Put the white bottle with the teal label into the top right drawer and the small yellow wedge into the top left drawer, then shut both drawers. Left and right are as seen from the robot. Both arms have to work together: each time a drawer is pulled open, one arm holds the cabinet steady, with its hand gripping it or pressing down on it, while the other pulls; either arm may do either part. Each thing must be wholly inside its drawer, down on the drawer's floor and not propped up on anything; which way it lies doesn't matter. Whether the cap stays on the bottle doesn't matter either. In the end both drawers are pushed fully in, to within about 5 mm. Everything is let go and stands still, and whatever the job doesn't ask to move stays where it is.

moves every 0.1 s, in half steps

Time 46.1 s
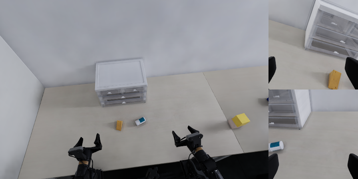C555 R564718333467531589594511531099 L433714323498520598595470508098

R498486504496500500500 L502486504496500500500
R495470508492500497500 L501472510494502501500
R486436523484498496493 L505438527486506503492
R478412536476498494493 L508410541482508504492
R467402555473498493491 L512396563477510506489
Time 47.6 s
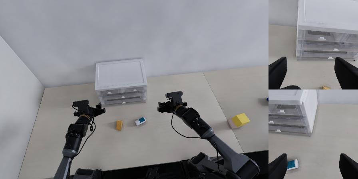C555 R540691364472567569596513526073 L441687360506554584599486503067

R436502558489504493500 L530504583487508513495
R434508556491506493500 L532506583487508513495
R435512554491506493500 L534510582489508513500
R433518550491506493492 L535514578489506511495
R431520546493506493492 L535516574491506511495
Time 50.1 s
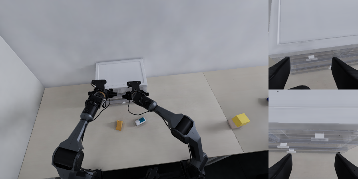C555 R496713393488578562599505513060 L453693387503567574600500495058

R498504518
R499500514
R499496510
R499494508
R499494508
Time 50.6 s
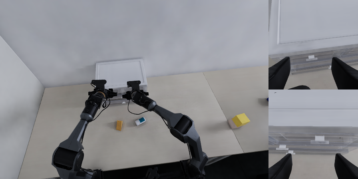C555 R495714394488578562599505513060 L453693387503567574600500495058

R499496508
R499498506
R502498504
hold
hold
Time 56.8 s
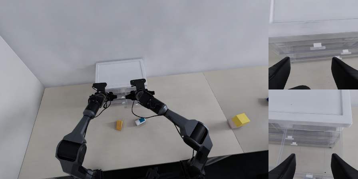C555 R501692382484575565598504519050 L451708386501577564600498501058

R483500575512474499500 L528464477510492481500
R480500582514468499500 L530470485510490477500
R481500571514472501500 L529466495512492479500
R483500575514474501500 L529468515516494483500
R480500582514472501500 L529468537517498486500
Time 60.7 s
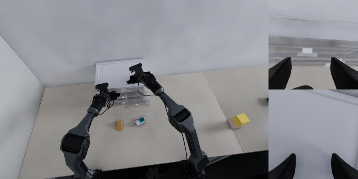C555 R496701422464565567588499547050 L455715393506576565599485509053

R504524496494502497500 L494520524498500500494
R507524495494502497500 L492516517
R507524495492502495500 L493514511
R507524495492502495500 L493510507
R507524495492502495500 L493510505498498498467
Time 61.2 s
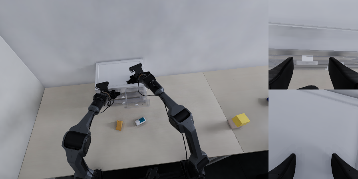C555 R496701422464564568588499548050 L455716396505576565599486509042

R507524495492502495500 L494510503498498498467
R507524495492502495500 L496508504498500498482
R507522495494500495500 L500508502500500498489
R507522495494500495500 L502508502500500498489
R505520494494500495500 L502508502500500498489
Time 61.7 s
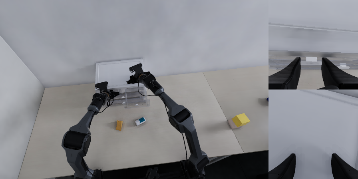C555 R496701422464564568588500547050 L454717396505576565598485509028

R504520496494500495500 L502506496
R504518496 L503506488
R504516496 L503506466
R504516498 L505506444
R502516498 L508508420
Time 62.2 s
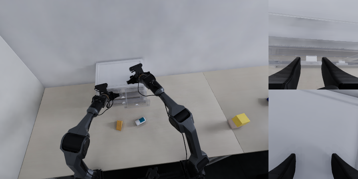C555 R496701421464564568588500547050 L455717392506575566598484509029

R502514498 L509506406
R502514498 L507506426
R502514498 L507504424
R502512498 L508504416
R502512498 L507504430
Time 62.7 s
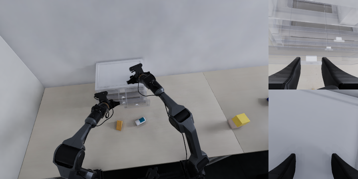C555 R496701421464564568588500547050 L456717378507575566598484509029

R502512498 L506502432
R502512498 L507502430
R502512498 L504502436
R502512498 L503502450
R502512498 L501500468
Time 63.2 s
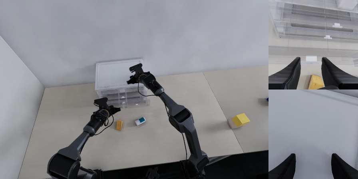C555 R496701421464564568588500547050 L457717368507575566598484509029

R502512498 L500500478
R502512498 L500500484496498504522
R502512498 L500500484496498504522
R502512498 L497500486498498502514
R502512498 L493498491
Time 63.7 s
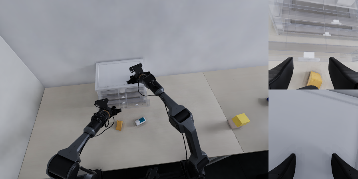C555 R496701421464564568588500547050 L458717366507576565598483509049

R502512498 L493498493
R502512498 L495500493
R502512498 L496500496
R502502496 L499500492499500506500
R502490496 L499496486499500510500
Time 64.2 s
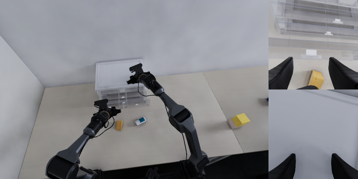C555 R496701421464565567588500547050 L457716365504576565599486510049

R507468489 L503498472498500518500
R507446485500502500500 L504500460498500526500
R516434477508502505500 L510526455494502522516
R523422470515502507500 L514550457490502517516
R531420467523502510505 L522570464487502509524
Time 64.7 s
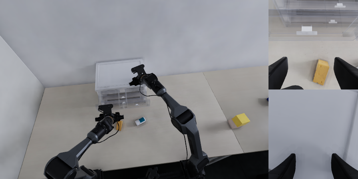C555 R502701415470572563589498545051 L460720357496578562600499508069

R535416471529502513505 L525580468486502503517
R528412481531500515500 L525578474486502501508
R538414484533502517500 L528578477486504499507
R550418481537502516500 L532578477486504499506
R540418486537500516500 L530568481488504499500
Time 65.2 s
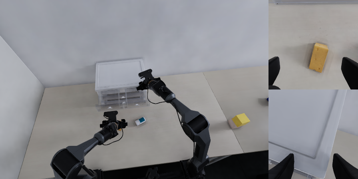C555 R514700407472567568591495542054 L464735351495584555600501506087

R544424486539498516508 L521552486492502499500
R548428482541496514508 L517540490494502499500
R544428484539496514500 L513532491
R541420488545492516505 L509524495
R541416488549490517505 L504516496
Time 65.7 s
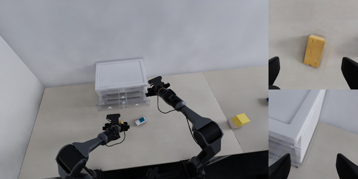C555 R528705400474562574591489541065 L467740349496585553600501506087

R539420488549488517500 L502512498
R536430483547484515505 L502510498
R532438479547478513505 L502510498
R522436480545478512500 L502510498
R506448474539468514506 L502508498
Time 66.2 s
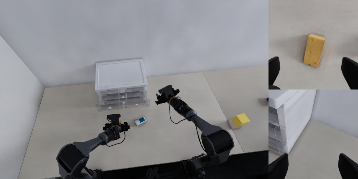C555 R542711394470553579588482545073 L467741349496585552600501505087

R493458469535462515506 L502506500
R481460470531460515500
R471468467525456514506
R465474465521452516506
R462466474519460516500
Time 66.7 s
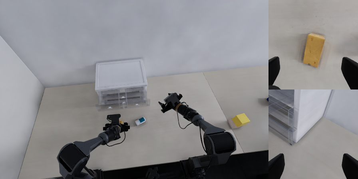C555 R545719385452549573576482562082 L467742349496585552600501505087

R456480472513456515500
R455490472508454517500
R449500465504448518506
R445502463502446518506
R441500464500446520500
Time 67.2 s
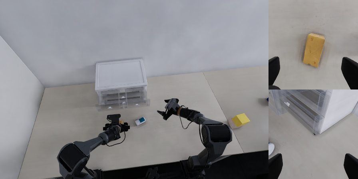C555 R541731377433552553557491581088 L467742349496585552600502505087

R439498466500446520500
R432494471502446520500
R430494473504446520500
R424494475504446520500
R420492474506448519500
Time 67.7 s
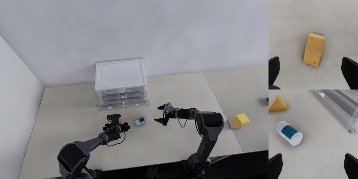C555 R532743368419553524531503595088 L467742349496585552600502505087

R429478481510458519500
R435472484512466517500
R439468488512470517500
R440466492512472517500
R446462495512474519500
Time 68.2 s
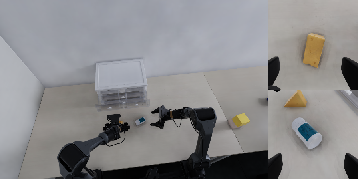C555 R524749363415552509514506599088 L467742349496585552600502505087

R452460497512476519500
R458454502512480519500
R460452502512482517500
R460452502512484517500
R460454502512484517500
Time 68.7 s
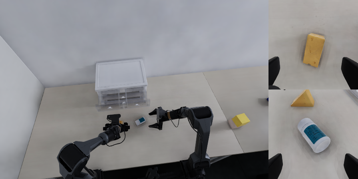C555 R521751361415552503507506600088 L467742349496585552600502505087

R460454502510484519500
R461452504510484519500
R465450507512486519500
R469446509512488517500
R473446509512490517500
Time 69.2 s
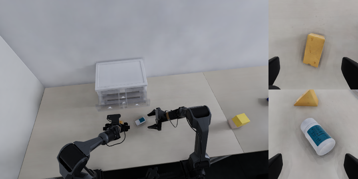C555 R519752360414552500504506600088 L467742349496585552600502505087

R473444509510490517500
R473444509510490517500
R475444512510490517500
R479452508508492517500
R486462503507494513500
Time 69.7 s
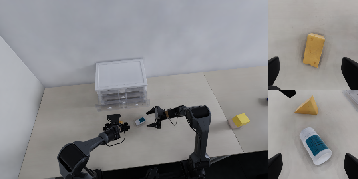C555 R516748361412547499500503600088 L467742349496585552600502505087

R490476499503498508500
R496488502
R498496502
hold
hold
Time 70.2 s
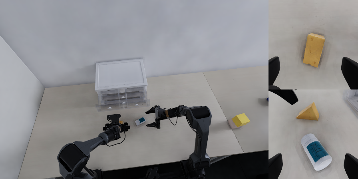C555 R516746361411545498499502600088 L467742349496585552600502505087

hold
hold
hold
hold
R492508499 L501512508498498500500
R482514498 L503522514
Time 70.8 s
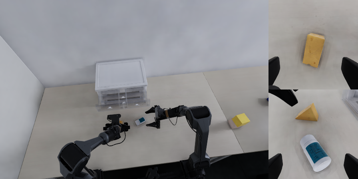C555 R515745361410544499500501600088 L468743349496586551600502505087

R464526499 L505540529500494498500
R454540500 L506552539500492498500
R454546502 L502552540502492498495
R458546502 L501546536502496498495
R465540505498504496495 L497534528502498498492
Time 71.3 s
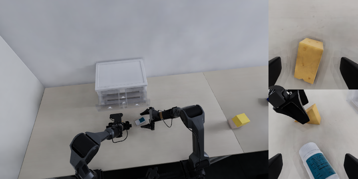C555 R505750361410543498499501600087 L470753356495586551600501508082

R469538505498504496495 L496524522500498500492
R478532504498502496493 L495512514500498500492
R484530502500502496495 L495504508500498500495
R494524503500502496492 L494500503500498500492
R500520504498502496492 L494500501500498500492
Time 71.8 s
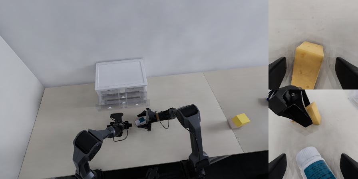C555 R501754361410544499500501600074 L470756357495586551600501507067

R502516502498502496492 L494500501500498500492
R502514502498500496492 L494500501500498500492
R502514500498500496492 L494500501500498500492
R504514500498500496492 L496500500500498500492
R502514498498500496492 L498500500500500500492
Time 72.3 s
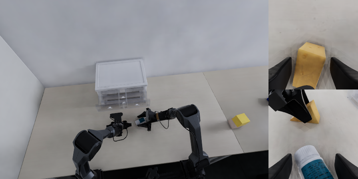C555 R501755361410544500500501600059 L469756358495586551600501508052

R502510500498500498492 L500500500500500500492
R500504500498500500492 L500500500500500500492
R500502500498500500492 L500500500500500500492
R500500498500500500492 L500500500500500500492
R500500498500500500492 L500500500500500500492
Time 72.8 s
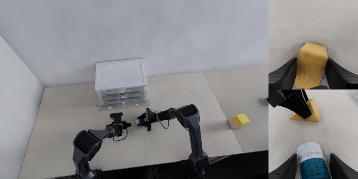C555 R501756361411545500500501600043 L469756358495586551600501508037

R500500498500500500492 L500500500500500500492
R500500498500500500492 L500500500500500500492
R500500498500500500492 L500500500500500500492
R500500498500500500492 L500500500500500500492
R500500500498500500492 L500500500500500500492
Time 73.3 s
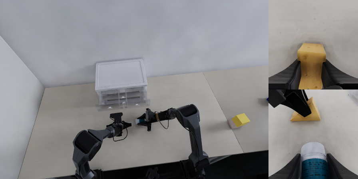C555 R501756361411545500500501600035 L469756358495586551600501508024

R502500500498500500492 L500500500500500500492
R502500500500500500495 L500500500500500500495
R500500500500500500495 L500500500500500500495
R508494499500500500506 L501492494500500500506
R516488500 L501484490
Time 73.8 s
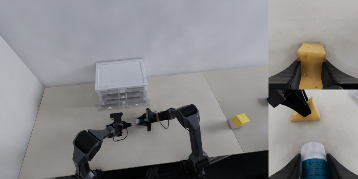C555 R501756361411545500500502600034 L469755358495586551600501508024

R530474497500502498500 L500458478
R546460500500506498500 L495436467
R544454502502514496500 L493420465500502502500
R536458505505522494500 L489418467
R528464505505524494500 L489422471498504502500
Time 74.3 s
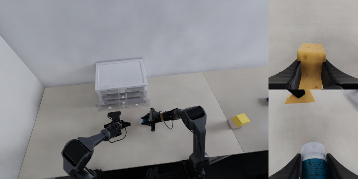C555 R508750359413548505506501600034 L468742354495585552600500509024

R525468510505528494500 L492420477
R525470514505530492500 L494414481498506502500
R527470515505530490500 L494410481498506500500
R529472517507530491500 L492408483498506500500
R528474519507530491500 L491408485
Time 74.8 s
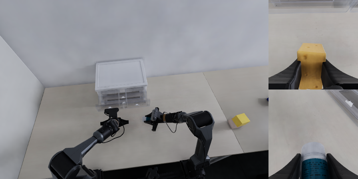C555 R514745361419554523525498597034 L466724351496586552600501506024

R528476519507530491500 L489410487500506500500
R532474523507530491500 L489410493
R534474525509530489500 L486410497500506500500
R534476525509530489500 L488414501
R537474530507530489500 L485418513498508500500
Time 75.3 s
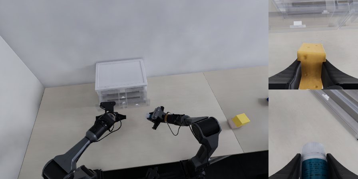C555 R521742365430559540544491589034 L464707351497585552600501503024

R539472532507532489500 L483422527498508498500
R537472532507530491500 L483430529498508498500
R537470532507530491500 L486450545498508500500
R539468534505530490500 L484468561496510500500
R537468534505528490500 L486478565496510500500
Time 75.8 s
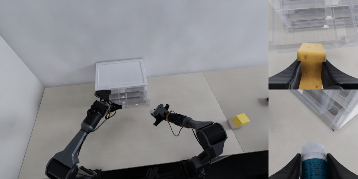C555 R529738371446564555560484578034 L459694362500585552600501499024

R538458542507530491500 L487490569498510500500
R538448548507532491500 L489500573498508500500
R534446547507530493500 L491506569498508500500
R532436547503534492500 L494510568498508498500
R529426549501536494500 L496512566500508496500
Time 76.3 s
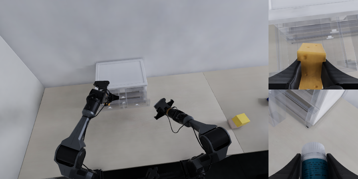C555 R536730380464566566574477563034 L455696376501587550600502496024

R520436540500528496500 L499508550500506496500
R511430535496528500500 L502506538502506496500
R501422534492526503500 L503502528
R495428528492522503500 L506498523
R484426523491518505500 L507496515
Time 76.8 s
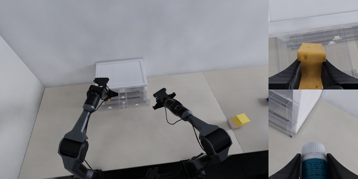C555 R538717388478570568584478549034 L454698382502587549600501494024

R476424522489516505500 L507494509
R472428521489516505500 L507492507
R460434516487514507500 L508492505
R453438512485510507500 L508494505
R451442509485510509500 L508496505
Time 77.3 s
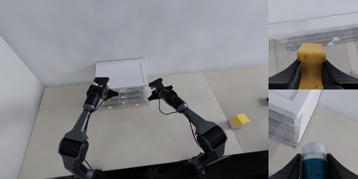C555 R530703392483574565589484542034 L454698383503587550600500493024

R441446504485508509500 L504496502
R434450502487508509500
R434458500487508509500
R428470497489510509500
R424480495491512509500
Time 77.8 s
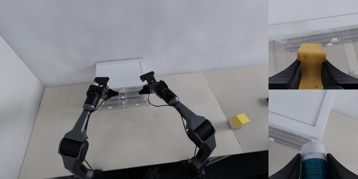C555 R516695393482578559592492538034 L455697383504586550600500493024

R426486495491512509500
R454490498495508506500
R466496499498508504500
R468500499500508502500
R468500501502508502500
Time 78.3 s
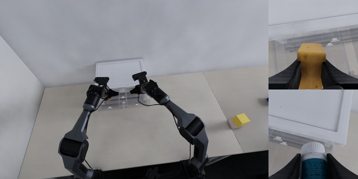C555 R505696392483580557594497533034 L455697383504586550600500493024

R468498499502506502500
R476496500502506504500
R482494500502506504500
R488494501
R488494501
